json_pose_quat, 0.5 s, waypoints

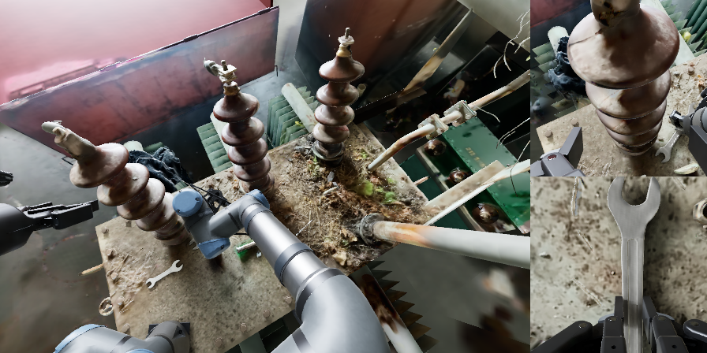R 406 153 18, 0 0 -100, -62 -79 0, 18. L 373 342 436, 51 -1 -86, 2 -100 2, 87. Camera 250 -44 857, 39 -3 -92, -3 -100 2
{"right": {"position": [0.406, 0.153, 0.018], "rotation": [0.001, -0.945, 0.326, 0.000], "gripper": 0.018}, "left": {"position": [0.373, 0.342, 0.436], "rotation": [0.006, 0.964, 0.010, 0.265], "gripper": 0.087}}

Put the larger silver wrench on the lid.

{"right": {"position": [0.376, 0.127, 0.096], "rotation": [0.003, -0.946, 0.326, -0.001], "gripper": 0.000}}
